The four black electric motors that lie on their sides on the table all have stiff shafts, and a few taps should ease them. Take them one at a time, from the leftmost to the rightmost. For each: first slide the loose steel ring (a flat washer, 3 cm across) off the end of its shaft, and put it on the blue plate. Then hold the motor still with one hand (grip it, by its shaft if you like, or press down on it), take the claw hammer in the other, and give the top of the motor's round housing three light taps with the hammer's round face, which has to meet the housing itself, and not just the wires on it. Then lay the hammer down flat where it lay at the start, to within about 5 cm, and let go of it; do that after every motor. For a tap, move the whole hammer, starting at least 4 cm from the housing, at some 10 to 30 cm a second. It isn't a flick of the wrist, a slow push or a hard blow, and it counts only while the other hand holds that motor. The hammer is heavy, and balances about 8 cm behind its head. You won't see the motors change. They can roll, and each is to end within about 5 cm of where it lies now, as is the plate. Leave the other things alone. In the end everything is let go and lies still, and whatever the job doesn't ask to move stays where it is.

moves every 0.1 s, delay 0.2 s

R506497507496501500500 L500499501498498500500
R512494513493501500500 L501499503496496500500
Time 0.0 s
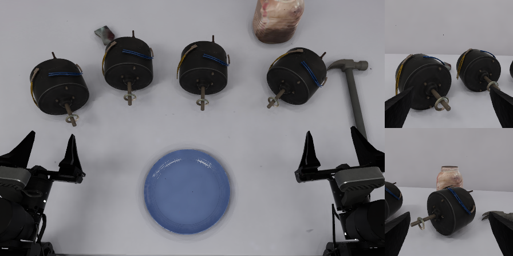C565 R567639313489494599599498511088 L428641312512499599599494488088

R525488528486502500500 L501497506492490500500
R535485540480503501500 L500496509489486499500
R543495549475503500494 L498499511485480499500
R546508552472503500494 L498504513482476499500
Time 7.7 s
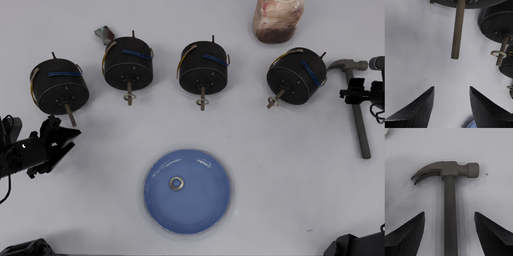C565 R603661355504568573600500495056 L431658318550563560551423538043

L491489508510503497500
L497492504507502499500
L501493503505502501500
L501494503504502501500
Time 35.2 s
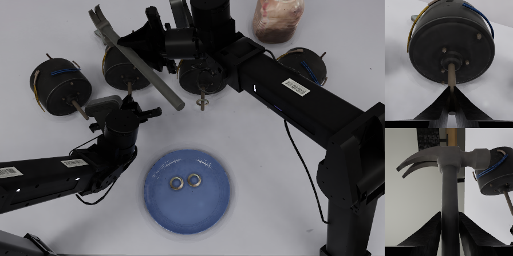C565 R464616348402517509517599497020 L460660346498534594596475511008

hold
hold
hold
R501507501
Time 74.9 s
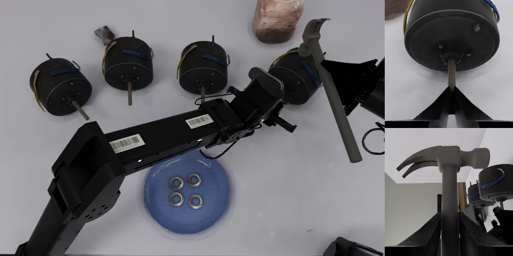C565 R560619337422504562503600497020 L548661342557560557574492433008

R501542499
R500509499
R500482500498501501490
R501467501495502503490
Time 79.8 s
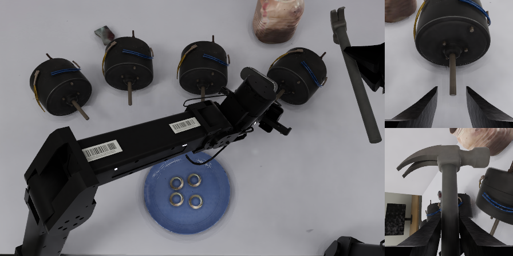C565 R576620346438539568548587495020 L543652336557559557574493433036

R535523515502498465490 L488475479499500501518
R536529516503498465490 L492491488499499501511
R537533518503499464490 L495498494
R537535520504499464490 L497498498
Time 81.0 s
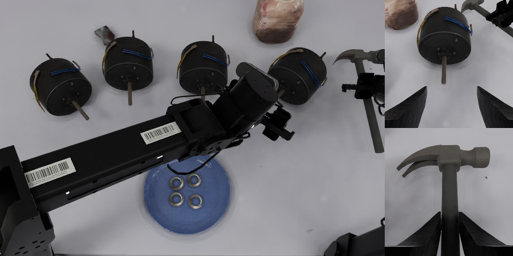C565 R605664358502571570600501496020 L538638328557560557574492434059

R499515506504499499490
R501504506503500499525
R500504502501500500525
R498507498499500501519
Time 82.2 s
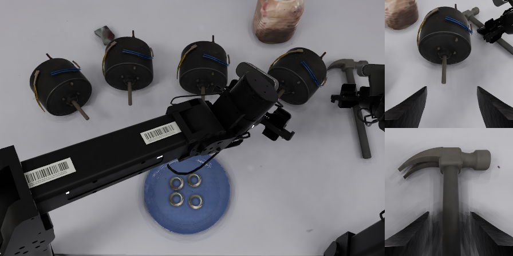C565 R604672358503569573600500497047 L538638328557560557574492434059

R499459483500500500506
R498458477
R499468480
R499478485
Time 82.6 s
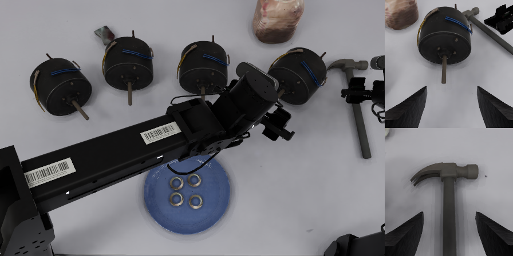C565 R604659354503568573600500496058 L538638328557560557574492434059

R498492492
R499496497
hold
R500498500
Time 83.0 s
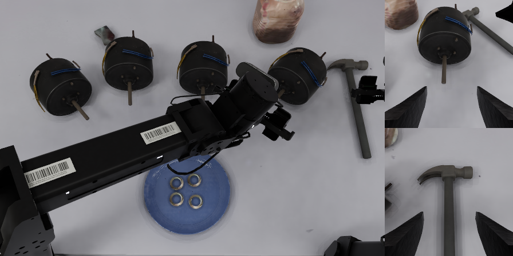C565 R604652349503569573600500496058 L538638328557560557574492434059

R500498500
R500498500
hold
hold
hold
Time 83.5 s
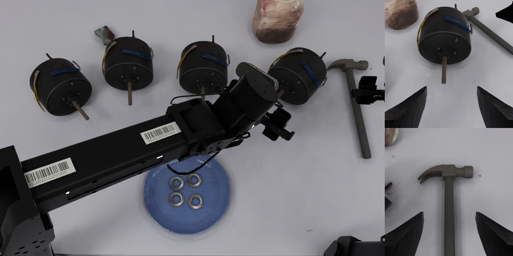C565 R604652349503569573600500496058 L538638328557560557574492434059

hold
hold
hold
hold
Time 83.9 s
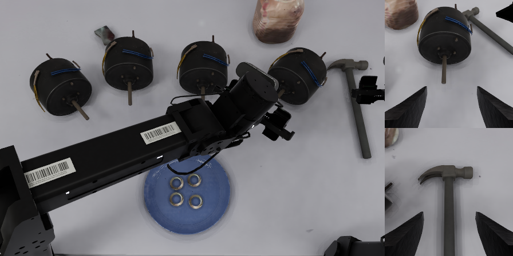C565 R604651349503569573600500497058 L538638328557560557574492434059

hold
hold
hold
hold
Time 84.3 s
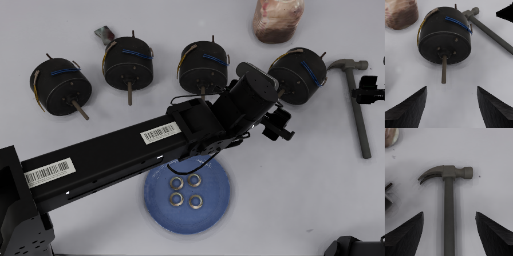C565 R604651349503569573600500497058 L538638328557560557574492434059

hold
hold
hold
hold
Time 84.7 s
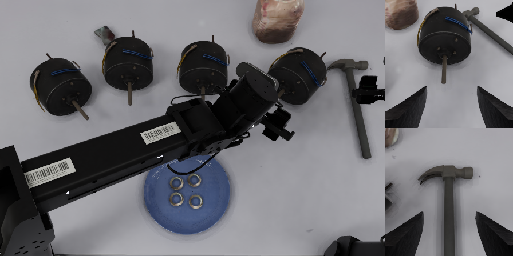C565 R604651349503569573600500497058 L538638328557560557574492434059

done
